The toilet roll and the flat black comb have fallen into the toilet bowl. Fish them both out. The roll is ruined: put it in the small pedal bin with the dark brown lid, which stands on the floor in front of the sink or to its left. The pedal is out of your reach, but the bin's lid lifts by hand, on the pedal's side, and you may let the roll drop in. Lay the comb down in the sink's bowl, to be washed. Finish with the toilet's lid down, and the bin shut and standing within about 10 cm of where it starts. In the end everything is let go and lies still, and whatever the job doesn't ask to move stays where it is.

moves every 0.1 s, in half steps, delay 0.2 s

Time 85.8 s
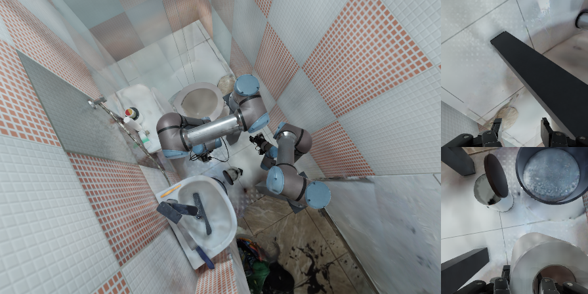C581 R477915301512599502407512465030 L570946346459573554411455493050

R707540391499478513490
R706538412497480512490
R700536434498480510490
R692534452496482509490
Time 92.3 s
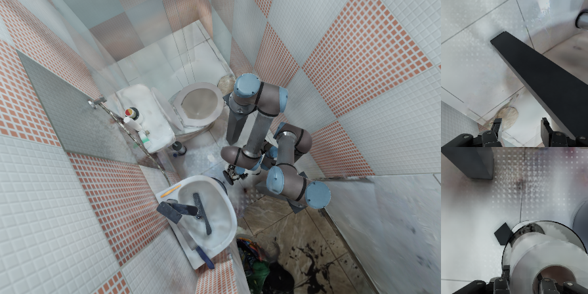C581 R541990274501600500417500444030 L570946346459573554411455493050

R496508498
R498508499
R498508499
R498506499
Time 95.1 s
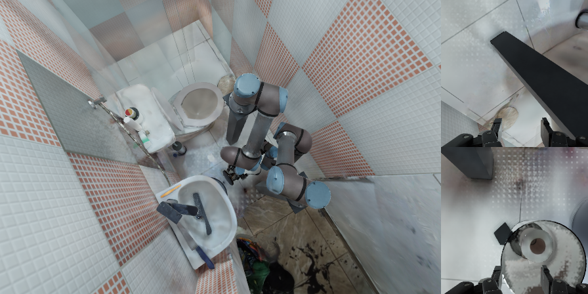C581 R541988274501600500417500444050 L570946346459573554411455493050

R501454498
R499454497
R497454497
R495452496
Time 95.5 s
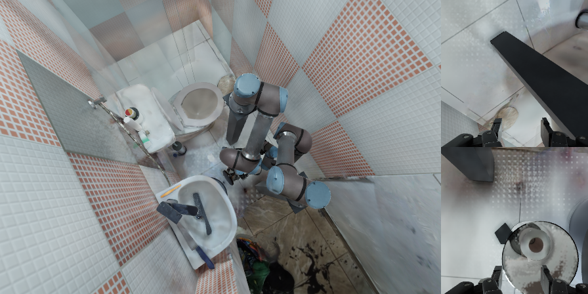C581 R541982273501600500417500444050 L570946346459573554411455493050

R495452496
R494450495
R494450495
R494450495
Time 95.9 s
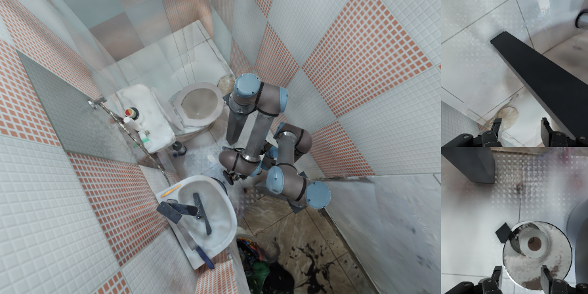C581 R540977273501600500417500444050 L570946346459573554411455493050

R494452495
R490454493
R485456489
R482458487
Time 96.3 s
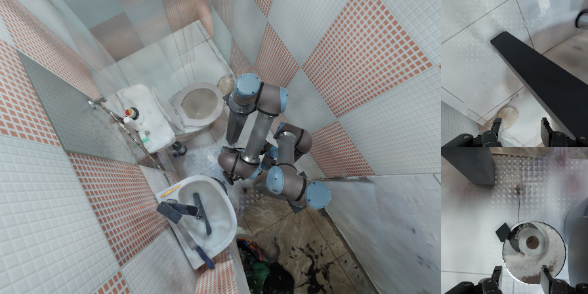C581 R540971272501600500417500444050 L570946346459573554411455493050

R480458486
R478458485
R476458485
R476458485
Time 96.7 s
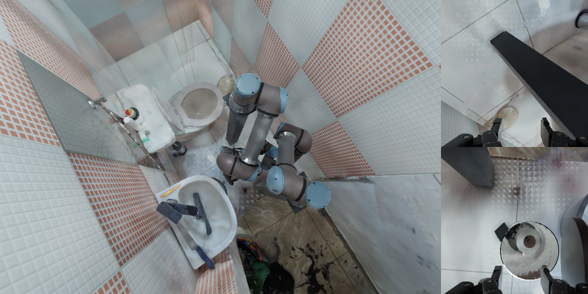C581 R538966271501600500417500444050 L570946346459573554411455493050

R478460485
R473468481
R470474479
R465482475
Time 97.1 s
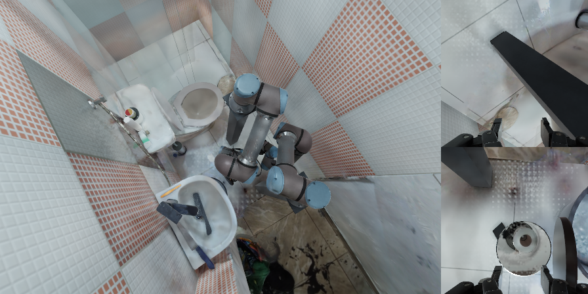C581 R535961270501600500417500444050 L570946346459573554411455493050

R462486473
R460488473
R460488473
R458490472
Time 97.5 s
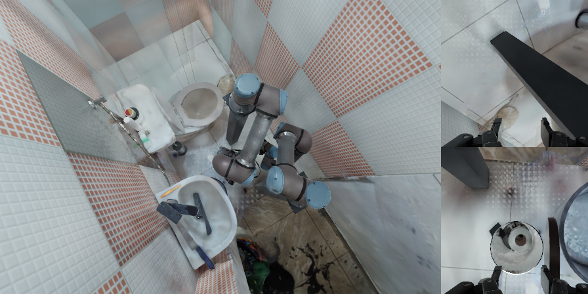C581 R532958267500600500417500444050 L570946346459573554411455493050

R463490474
R468504479
R473518481
R477530483
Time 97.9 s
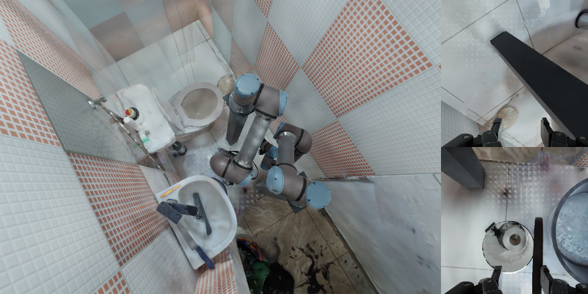C581 R527957264500600500417500444050 L570946346459573554411455493050

R482538487
R485546493
R485544493
R498538504
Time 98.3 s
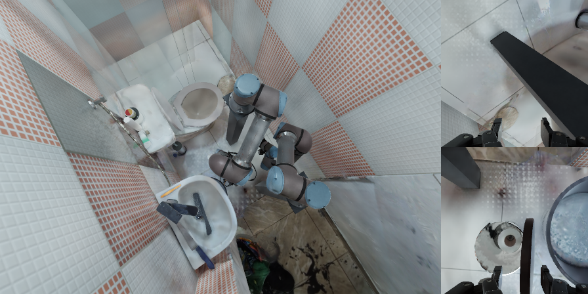C581 R524960261500600500417500444050 L570946346459573554411455493050

R512530512
R526524521
R534518527
R539516529
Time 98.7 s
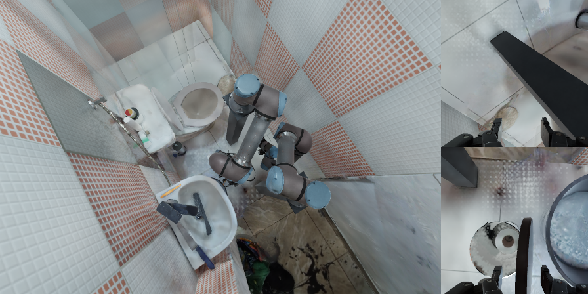C581 R523964261500600500417500444050 L570946346459573554411455493050

R540514527
R539516529
R539518529
R539520529
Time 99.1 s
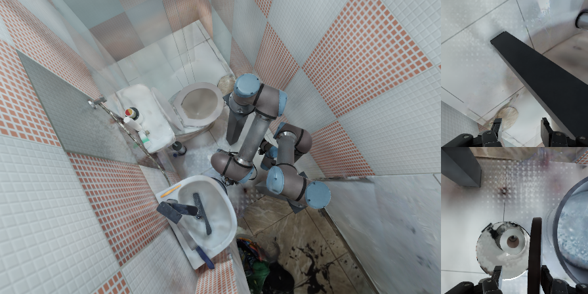C581 R527966263500600500417500444050 L570946346459573554411455493050

R539522529
R539522529
R541522530
R541522530
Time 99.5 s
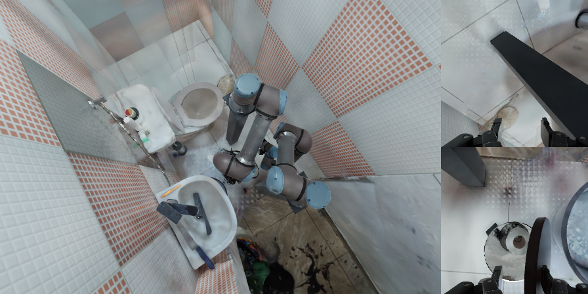C581 R531968266500600500417500444050 L570946346459573554411455493050

R533518524
R529522522
R529524522
R529528522
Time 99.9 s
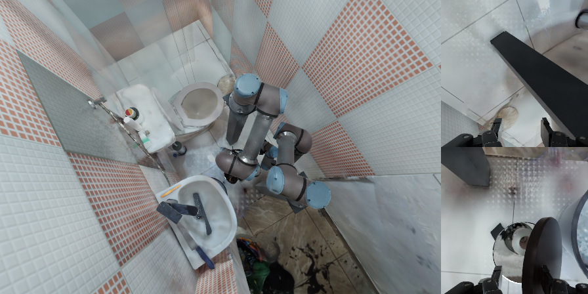C581 R536970269500600500417500444050 L570946346459573554411455493050

R530532525
R532534526
R532536526
R532536526
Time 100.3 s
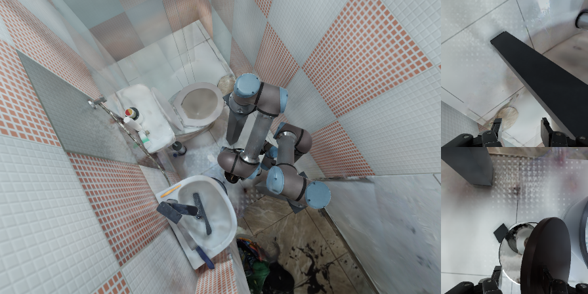C581 R539973271500600499417500444050 L570946346459573554411455493050

R526528521
R524530520
R522534519
R522538519
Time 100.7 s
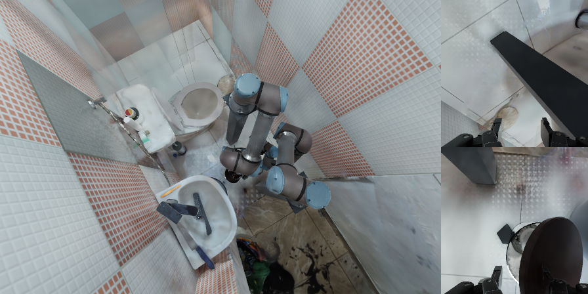C581 R543977274500600499417500444050 L570946346459573554411455493050

R522542519
R522544519
R522544519
R520542518
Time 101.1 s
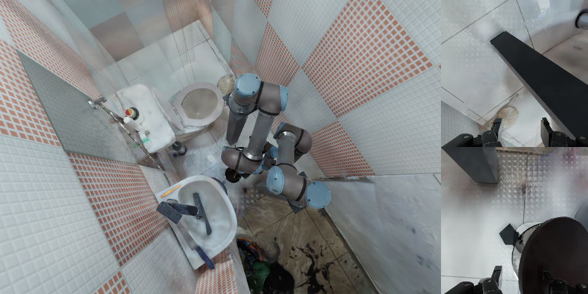C581 R545981275500600499417500444050 L570946346459573554411455493050

R518542517
R517544517
R516546514
R514546513
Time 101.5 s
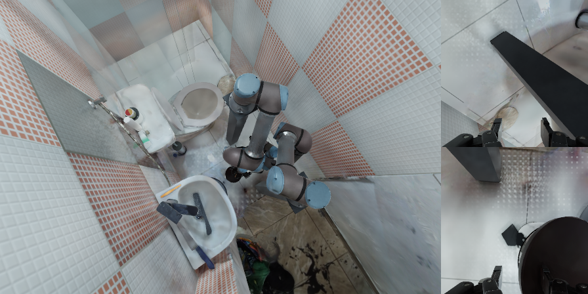C581 R547986277500600499417500444050 L570946346459573554411455493050

R512544512
R510536511
R508532510
R507530510
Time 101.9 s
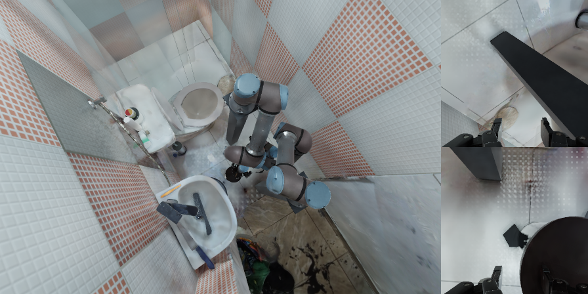C581 R549991278501600499417500444050 L570946346459573554411455493050

R505526509
R503520508
R504512506
R502496505
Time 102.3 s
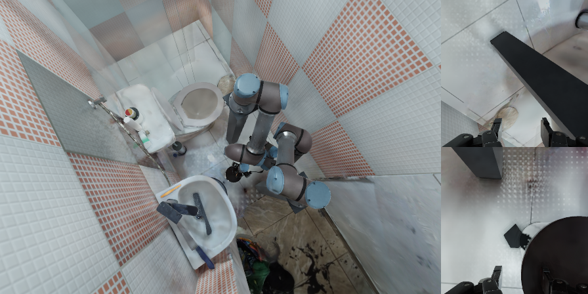C581 R550994278501600499417500444050 L570946346459573554411455493050

R502480505
R502468505
R500458500
R500452500
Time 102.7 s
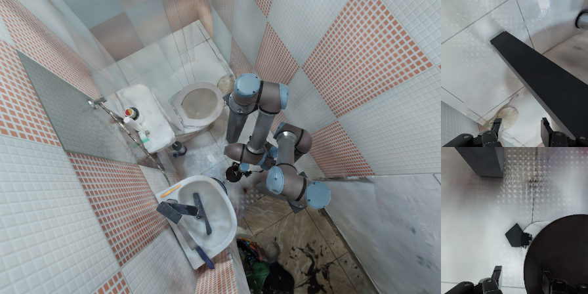C581 R550995279501600500417500444050 L570946346459573554411455493050

R500462500
R500474500
R501484498
R501492498
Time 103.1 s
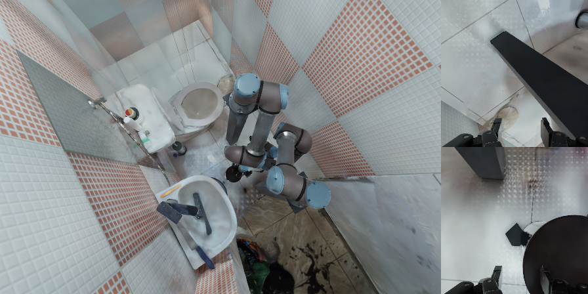C581 R550990279501600500417500444050 L570946346459573554411455493050

hold
hold
hold
hold
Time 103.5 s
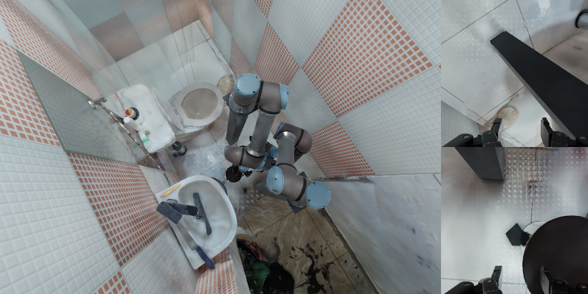C581 R550988279501600500417500444050 L570946346459573554411455493050

hold
R494500504501504498500
R481496509504514495500
R460488519508530488500
R441478528512550479500
R427466539513568471500
R419452546515582463500
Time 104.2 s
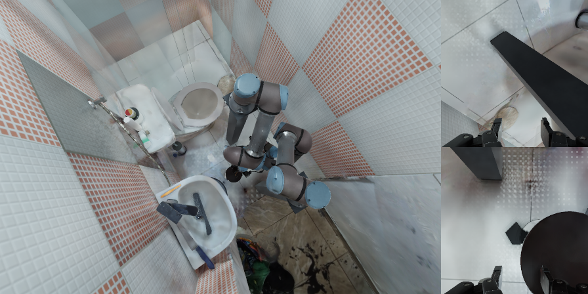C581 R548987280502600501414503448050 L570946346459573554411455493050

R417438550513594458500
R421428547509598456500
R430420542508598455500
R440420534504592458500
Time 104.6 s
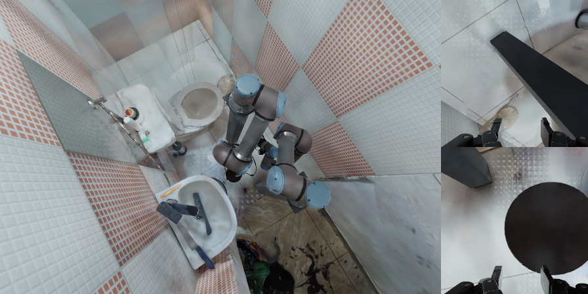C581 R539982285517598504404517478050 L570946346459573554411455493050

R451426526502580463500
R464442516500560471500
R476460509499540482500
R487476505501524489500
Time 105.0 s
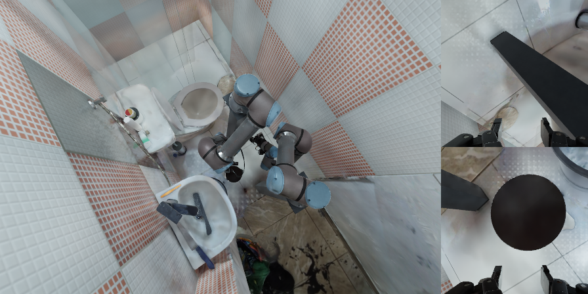C581 R531973290534594496407534515050 L570946346459573554411455493050

R495488502500512496500
R497494501501506498500
hold
hold
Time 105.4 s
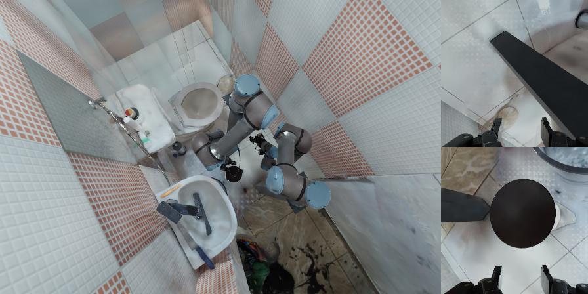C581 R529970291538592492412539527050 L570946346459573554411455493050

hold
hold
hold
R491496496500502500500
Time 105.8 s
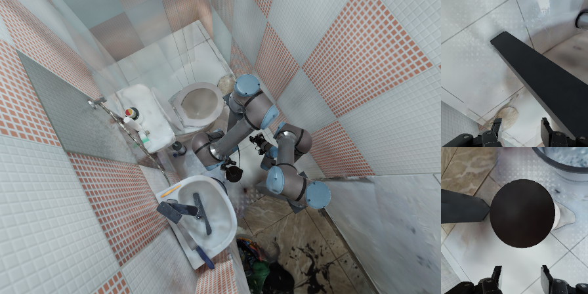C581 R528969291539592492412539528050 L570946346459573554411455493050

R465480486502508501500
R422456473504520502500
R373426461507534503500
R321390454511548505500
R273354457513562506500
R314376469511550505500
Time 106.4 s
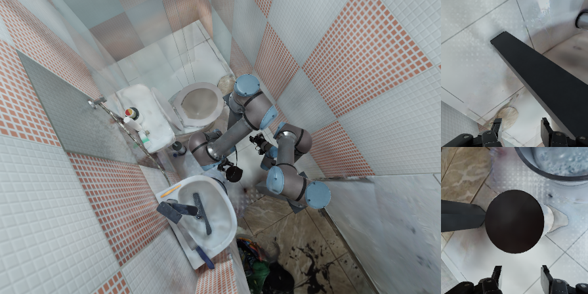C581 R520965287537592490415538535050 L570946346459573554411455493050

R287348483514560504500
R265318503515568505500
R311350509514556504500
R285314531515568505500
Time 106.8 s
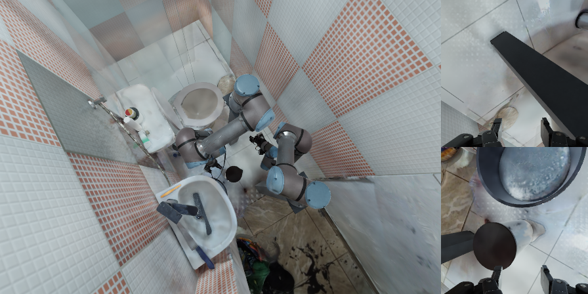C581 R495948283532594486425534556050 L570946346459573554411455493050

R345360530512550503500
R321322554514564504500
R307284583515576505500
R344318575512564503500
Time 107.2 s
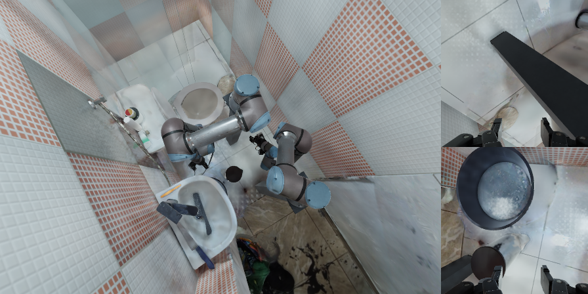C581 R471928285527595484441529575050 L570946346459573554411455493050

R338286603514574504500
R388342580510554502500
R386312608512564503500
R393288631514574502500
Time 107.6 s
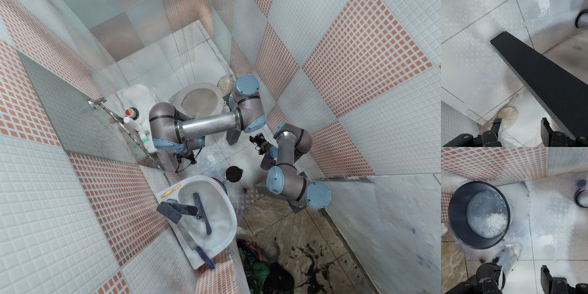C581 R450905294520596482465524590050 L570946346459573554411455493050

R418326610512562503500
R428308627513568501500
R447304634513572501500
R462298643513576501500
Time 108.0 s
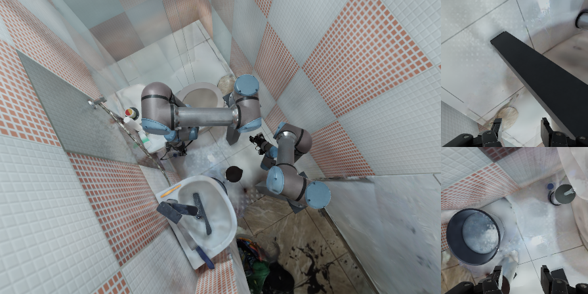C581 R437882307514597483491519598050 L570946346459573554411455493050

R480304643513574501500
R495328630510568502500
R506360606508556502500
R510400578506542501500
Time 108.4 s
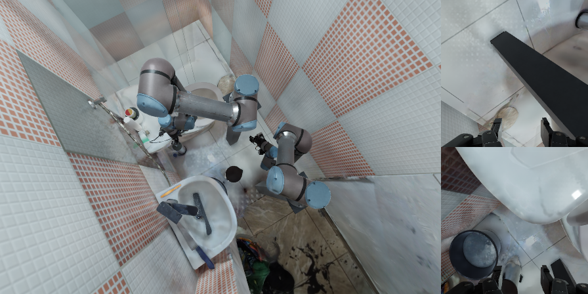C581 R431859323508598484520514597050 L570946346459573554411455493050

R510436549504526500500
R507464528504516502500
R504482515502508501500
R501492507
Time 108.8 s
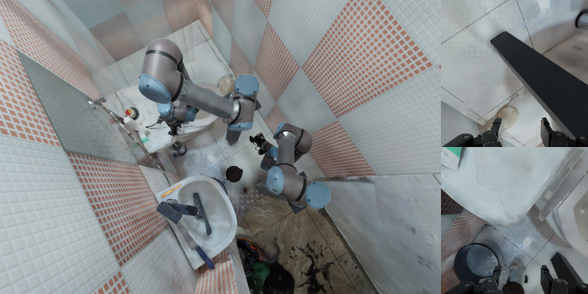C581 R432845334505599485539512592050 L570946346459573554411455493050

R500496504
hold
hold
hold
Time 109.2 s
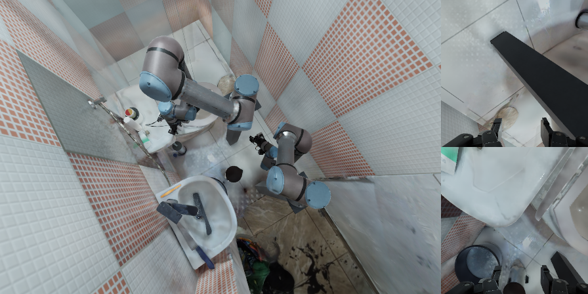C581 R433843335504599486541511591050 L570946346459573554411455493050

R471500524503510499500
R404496588509536500500
R325482679518568499500
R339482668516564499500
R302460737521584498500
R354464686516564499500
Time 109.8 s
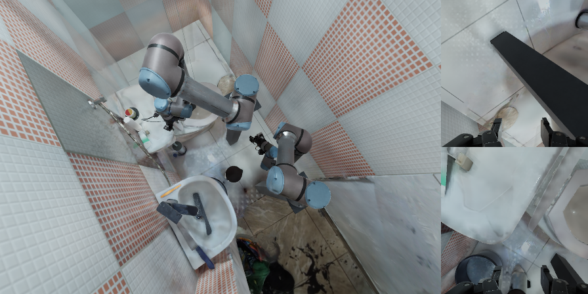C581 R423843344503599489552508585050 L570946346459573554411455493050

R347448720518574499500
R392458666513554500500
R408456656511548501500
R440468606508532502500
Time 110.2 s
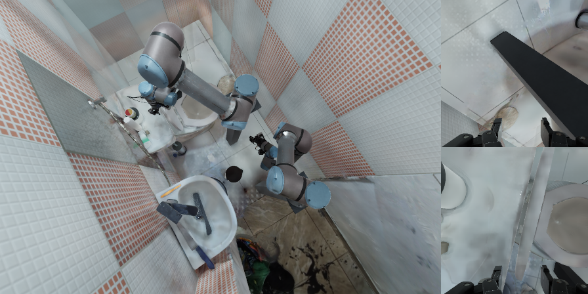C581 R403838369501600496575502566050 L570946346459573554411455493050

R462480568504520500500
R478488538502512501500
R490494517502506501500
R494498508
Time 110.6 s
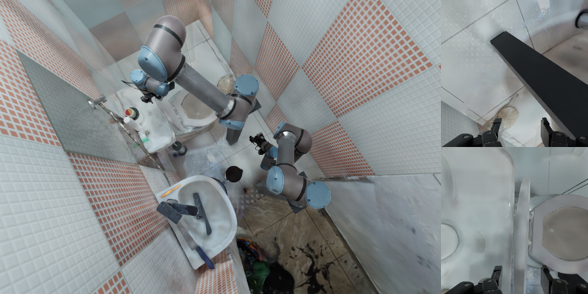C581 R394834383500600500585500553050 L570946346459573554411455493050

R497498503
hold
hold
hold
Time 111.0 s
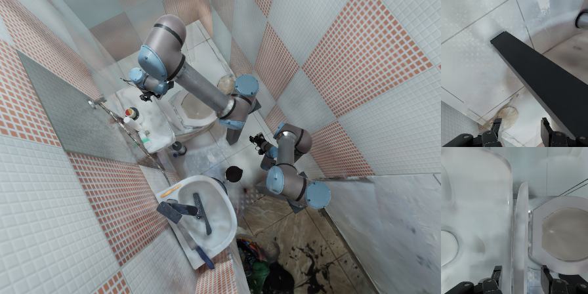C581 R393834385500600500586500551050 L570946346459573554411455493050

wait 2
R503512499
R504524500
R504536500
R509548500
R508552502
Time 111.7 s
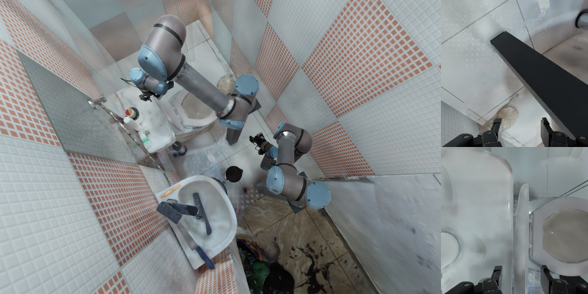C581 R393834385499600501586500551050 L570946346459573554411455493050

R508548502
R509550504
R509550504
R511550505
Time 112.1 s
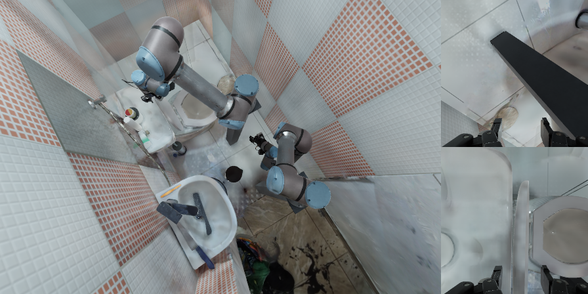C581 R394839385499600501586500552050 L570946346459573554411455493050

R511548505
R511546505
R511542505
R510536502
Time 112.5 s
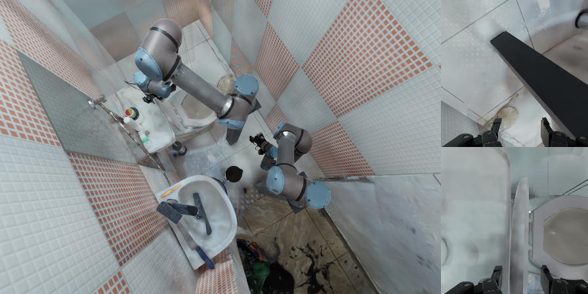C581 R394845386499600501586500552050 L570946346459573554411455493050

R515526505
R518518508
R520512509
R524508509
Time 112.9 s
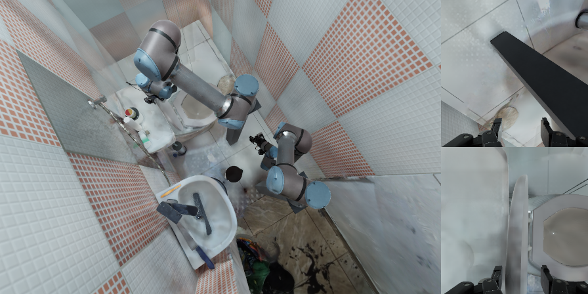C581 R395848387499600501586500552050 L570946346459573554411455493050

R523506508
R524504509
R523504508
R520502509
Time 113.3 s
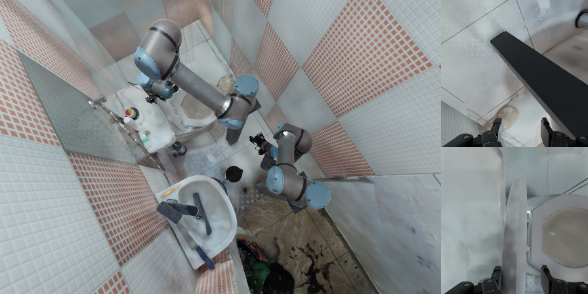C581 R397849388499600501586501552050 L570946346459573554411455493050

R516502508
R516502508
R515502507
R513502506
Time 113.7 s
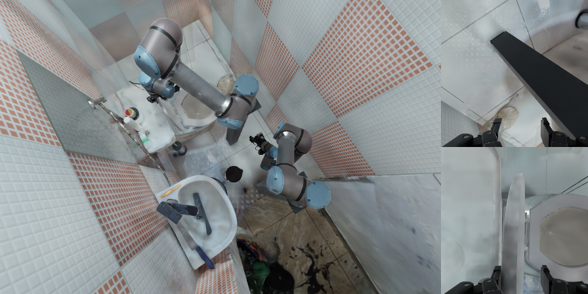C581 R399849389499600501586500552050 L570946346459573554411455493050

R513500506
R513500506
R511500505
R511500505
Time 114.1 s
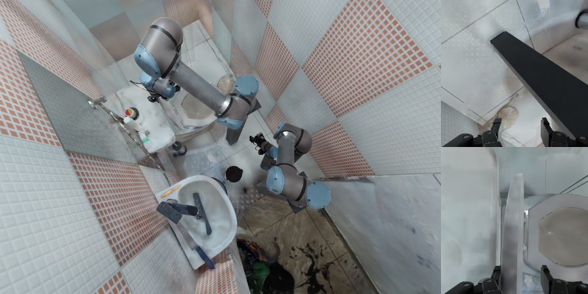C581 R400849389499600501586500552050 L570946346459573554411455493050

R511502505
R511502505
R511502505
R511502505
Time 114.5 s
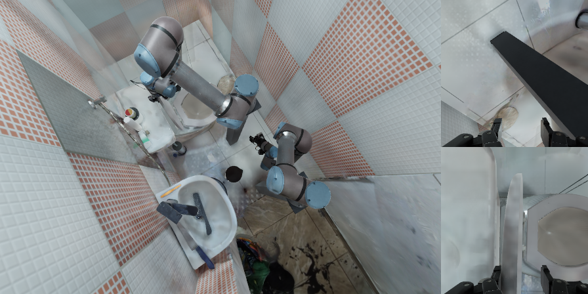C581 R401849390499600501586500552050 L570946346459573554411455493050

R511500505
R511500505
R510500502
R508500502
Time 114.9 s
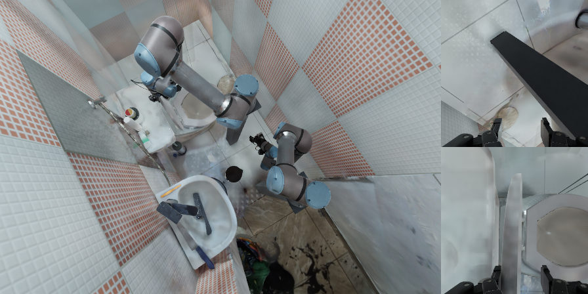C581 R402849390499600501586500552050 L570946346459573554411455493050

R506502501
R504502500
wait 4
R521508521
R572526569
R644544622
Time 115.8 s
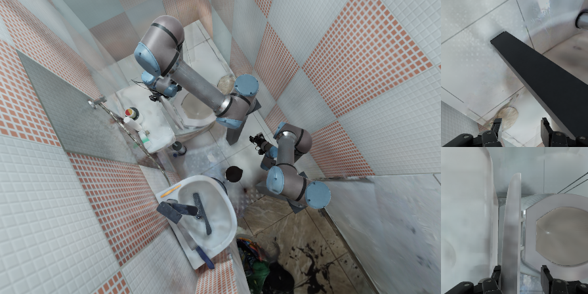C581 R403849391500600500586500551050 L570946346459573554411455493050

R717558660
R689548634
R719542626
R715530602
